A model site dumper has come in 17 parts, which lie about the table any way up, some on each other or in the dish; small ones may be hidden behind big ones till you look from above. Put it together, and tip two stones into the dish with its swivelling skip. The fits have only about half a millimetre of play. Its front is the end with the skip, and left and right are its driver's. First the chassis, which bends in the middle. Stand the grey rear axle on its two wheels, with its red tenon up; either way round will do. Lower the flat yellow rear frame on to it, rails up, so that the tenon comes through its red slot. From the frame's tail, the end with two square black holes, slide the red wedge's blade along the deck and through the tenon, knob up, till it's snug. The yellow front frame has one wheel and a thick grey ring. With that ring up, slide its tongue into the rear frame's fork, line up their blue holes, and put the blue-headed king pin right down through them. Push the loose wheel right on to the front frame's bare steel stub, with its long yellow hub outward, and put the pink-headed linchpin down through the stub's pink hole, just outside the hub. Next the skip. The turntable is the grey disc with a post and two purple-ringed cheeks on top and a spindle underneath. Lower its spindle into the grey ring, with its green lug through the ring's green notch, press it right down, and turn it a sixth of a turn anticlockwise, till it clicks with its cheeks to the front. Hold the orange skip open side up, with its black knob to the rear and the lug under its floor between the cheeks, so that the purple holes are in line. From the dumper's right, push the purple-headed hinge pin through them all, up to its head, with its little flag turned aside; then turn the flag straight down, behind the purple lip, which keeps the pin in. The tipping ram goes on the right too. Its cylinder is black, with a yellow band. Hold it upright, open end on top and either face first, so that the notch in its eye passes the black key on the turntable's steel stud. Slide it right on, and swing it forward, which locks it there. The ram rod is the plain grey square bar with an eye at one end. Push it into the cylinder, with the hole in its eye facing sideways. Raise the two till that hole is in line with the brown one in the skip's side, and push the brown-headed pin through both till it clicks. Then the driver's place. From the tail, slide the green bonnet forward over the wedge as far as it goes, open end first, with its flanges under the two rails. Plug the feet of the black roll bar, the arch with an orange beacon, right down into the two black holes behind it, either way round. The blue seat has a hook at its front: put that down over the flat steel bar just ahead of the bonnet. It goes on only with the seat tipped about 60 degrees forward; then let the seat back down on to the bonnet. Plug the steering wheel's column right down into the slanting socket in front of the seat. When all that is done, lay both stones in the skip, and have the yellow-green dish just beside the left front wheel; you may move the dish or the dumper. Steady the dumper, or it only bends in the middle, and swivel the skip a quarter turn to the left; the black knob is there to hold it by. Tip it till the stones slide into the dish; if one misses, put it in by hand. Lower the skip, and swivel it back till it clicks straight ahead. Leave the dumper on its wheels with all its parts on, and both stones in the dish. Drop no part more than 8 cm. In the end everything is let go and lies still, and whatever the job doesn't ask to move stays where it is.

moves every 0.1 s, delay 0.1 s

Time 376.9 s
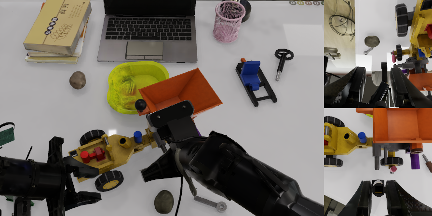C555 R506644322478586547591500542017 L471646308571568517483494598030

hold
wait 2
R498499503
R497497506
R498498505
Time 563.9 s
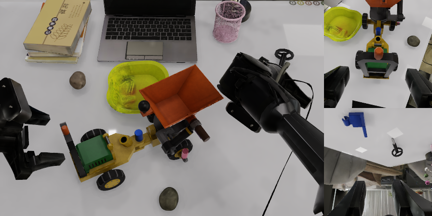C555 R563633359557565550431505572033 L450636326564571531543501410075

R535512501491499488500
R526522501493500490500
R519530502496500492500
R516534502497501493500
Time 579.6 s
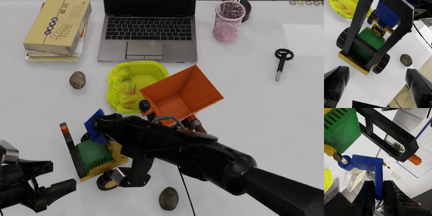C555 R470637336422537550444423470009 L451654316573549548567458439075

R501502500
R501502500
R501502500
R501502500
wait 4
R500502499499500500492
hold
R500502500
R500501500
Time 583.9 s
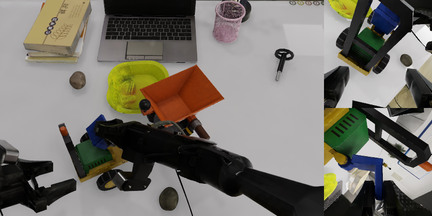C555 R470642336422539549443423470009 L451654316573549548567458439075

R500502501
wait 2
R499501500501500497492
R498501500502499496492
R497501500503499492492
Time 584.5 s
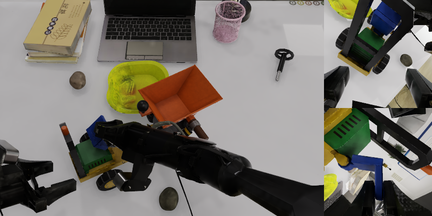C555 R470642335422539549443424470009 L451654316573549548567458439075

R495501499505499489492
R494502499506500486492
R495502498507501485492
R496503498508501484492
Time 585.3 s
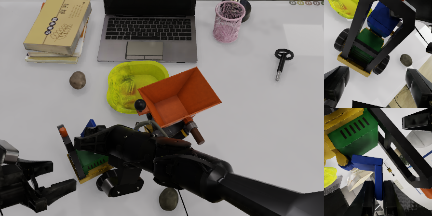C555 R465643334433552554426445461009 L451654316573549548567458439075

R497505499509500482492
R498506499509500483492
R498505499508501484492
R500505500506501486492
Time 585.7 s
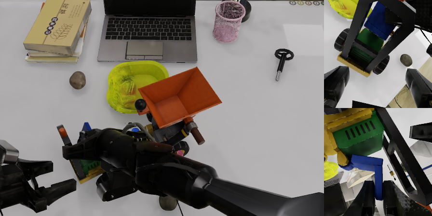C555 R463644333442557558419461457009 L451654316573549548567458439075

R501504501505501488492
R502503501504501492492
R504503502503501494492
R504502502502501495492
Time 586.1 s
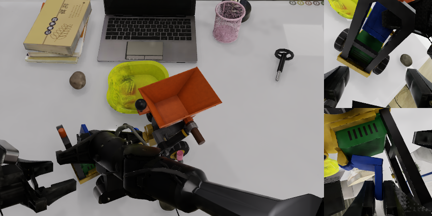C555 R462645332446560560416469456009 L451654316573549548567458439075

R504502502502501496492
R504502502502501496492
R504502502502501496492
R504501502502501497492
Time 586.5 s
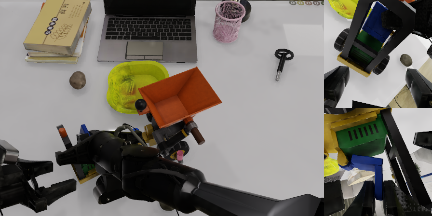C555 R462645332447560560416470455009 L451654316573549548567458439075

R504501503
R504501503
R503500502
R503501501
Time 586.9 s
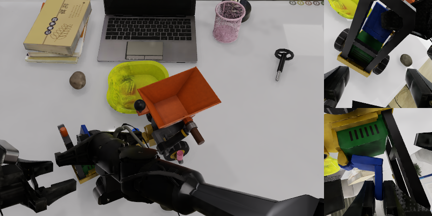C555 R462645332448560561415472455009 L451654316573549548567458439075

R503501501
R502501501
R502501501
R502501501
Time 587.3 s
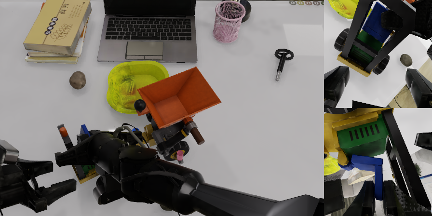C555 R462645332448560561415472455009 L451654316573549548567458439075

R502501501
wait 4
R501500500500500500514
R501500500500500500510
R501500500500500500507
R499498500
R499498500
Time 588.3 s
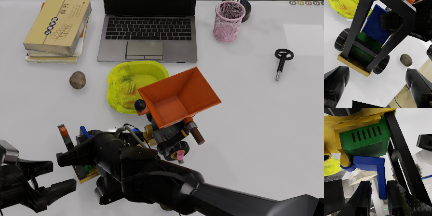C555 R463646332449560561415473456019 L451654316573549548567458439075

R499498500
R499498500
hold
R502495497
R504493494
R510486487
R515481481
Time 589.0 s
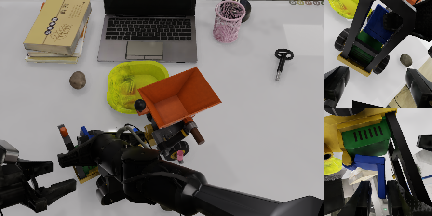C555 R464645331449560561415474455019 L451654316573549548567458439075

R514481481
R509485482
R502492487
R498497491
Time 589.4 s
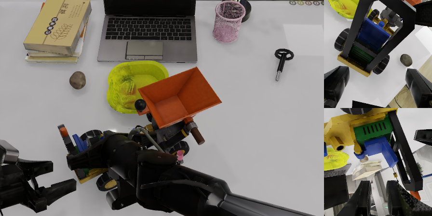C555 R470639328450560563414474456019 L451654316573549548567458439075

R495500493
R495500494
R494500494
R494499494
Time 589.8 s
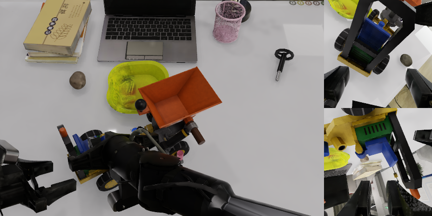C555 R470639327450560562414474456019 L451654316573549548567458439075

R495499495
R497500497
R498499499
hold
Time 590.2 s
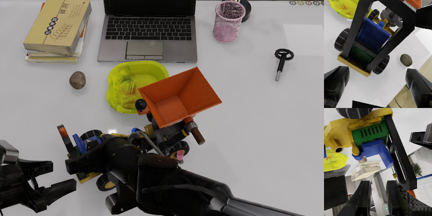C555 R469639326449560561414473456019 L451654316573549548567458439075

hold
R500496503500501501500
R500493506499503501500
R502485513499507503521
R505479519498510504521
R509472525497514506511
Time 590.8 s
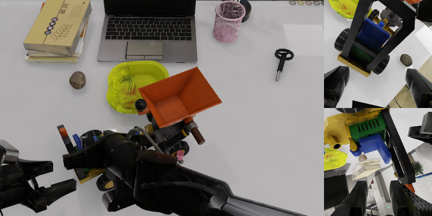C555 R469636327450560563414470459034 L451654316573549548567458439075

R512468530495516507500
R515463532493518509500
R517460532491519510500
R517459528489518511500
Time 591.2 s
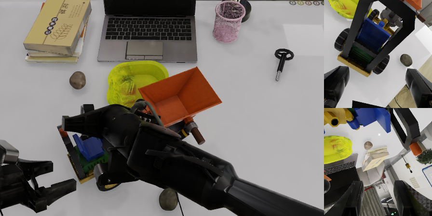C555 R472623336456559568411460476039 L451654316573549548567458439075

R517458524487517512500
R517468522487516513500
R517477522488516514500
R517492526490517514500
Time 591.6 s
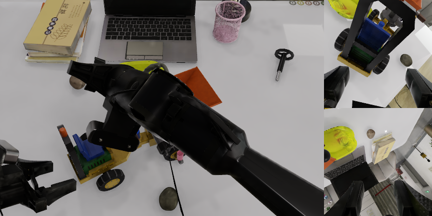C555 R477610343461562568415447500039 L451654316573549548567458439075

R517501529491519514500
R518506531491520515500
R519507532492520515500
R520505531493520516500
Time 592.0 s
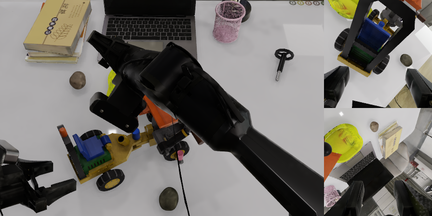C555 R483610351467565568425438522039 L451654316573549548567458439075

R521505531493521516500
R521504530494521517500
R522504530494521517500
R523504529495521517500
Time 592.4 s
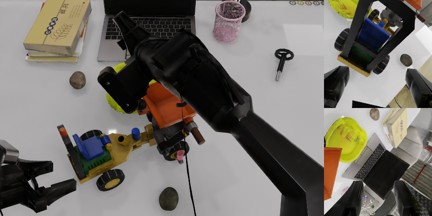C555 R490613360473567570442431543039 L451654316573549548567458439075

R524503529495521517500
R525503528496521517500
R526503528496521517500
R527503527497521517500
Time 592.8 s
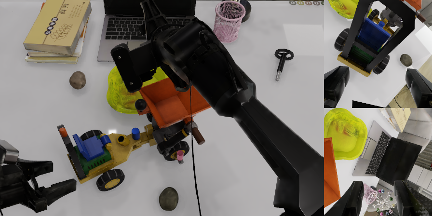C555 R497616368479568571464428559039 L451654316573549548567458439075

R527502527497521517500
R528502526498521518500
R529501525498522518500
R530501524498522518500
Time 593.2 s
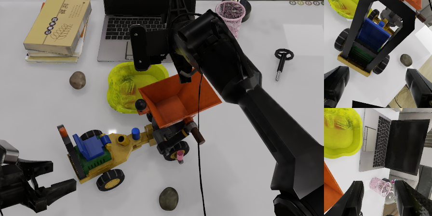C555 R506619376485569571490428568039 L451654316573549548567458439075

R530500524499522518500
R531501523499521518500
R532501522500521518500
R533501522500522517500
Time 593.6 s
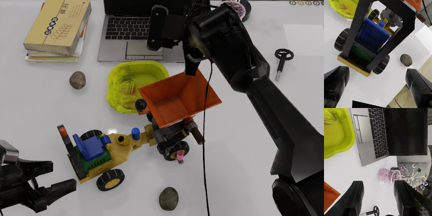C555 R516622383491570571518431570039 L451654316573549548567458439075

R533499521501522517500
R534499520502522517500
R535499519502522517500
R536498519502522517500
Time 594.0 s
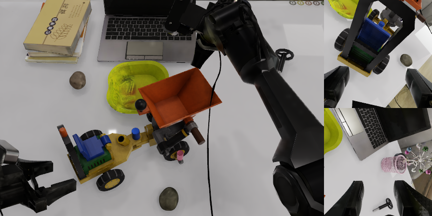C555 R527626389497571570548439563039 L451654316573549548567458439075

R537497519503522517500
R538498517503522517500
R538498516503522517500
R538498515504522517500
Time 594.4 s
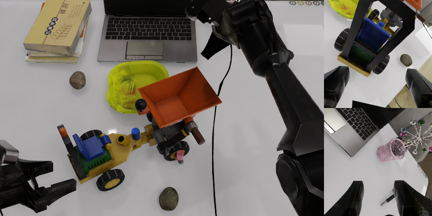C555 R537628394503572570568447552039 L451654316573549548567458439075

R538498514504522517500
R538497513505522517500
R539496513505522516500
R540500512506522516500
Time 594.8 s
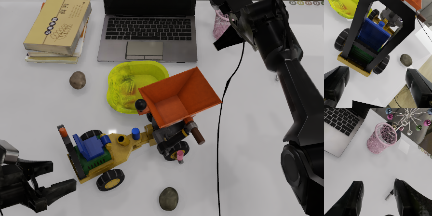C555 R549632398508573568585459533039 L451654316573549548567458439075

R540504512506523516500
R537512513507521514500
R534518513507519512500
R531519513507516509500
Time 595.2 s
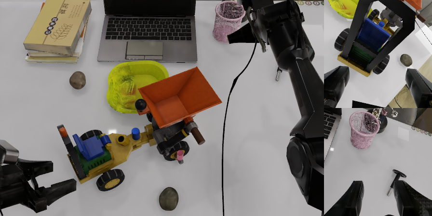C555 R560638401513574566596473510039 L451654316573549548567458439075

R530520511507514508500
R529521510507514507500
R529522509508514507500
R522512508507510505500
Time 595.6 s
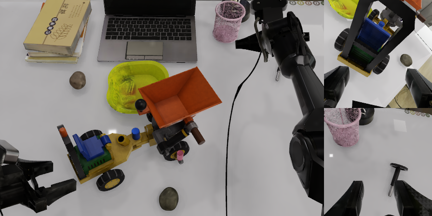C555 R568650403518574565598482494039 L451654316573549548567458439075

R522513506507509505500
R523515505507510506500
R525519505508511507500
R521513504507509505500
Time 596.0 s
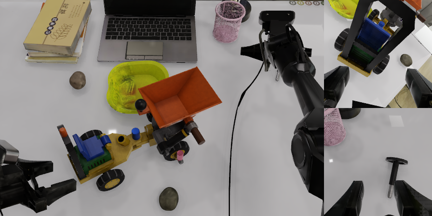C555 R574660403520574564598488482039 L451654316573549548567458439075

R518509503506507505500
R515505503506506504500
R514503503506505504500
R514502503506505503500
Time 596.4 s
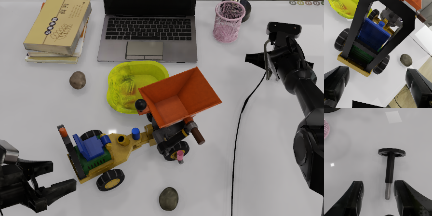C555 R578669403522574564596494474039 L451654316573549548567458439075

R513500503505504503500
R511497503505504502500
R509492503505502501500
R508492503505502501500
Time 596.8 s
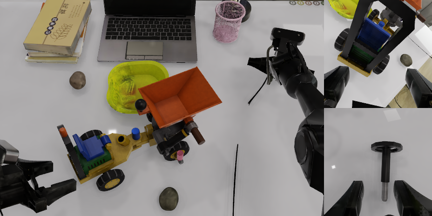C555 R581673403522574563595498469039 L451654316573549548567458439075

R508492503505502501500
R509494502505502502500
R509495502505503502500
R508492502504502501500
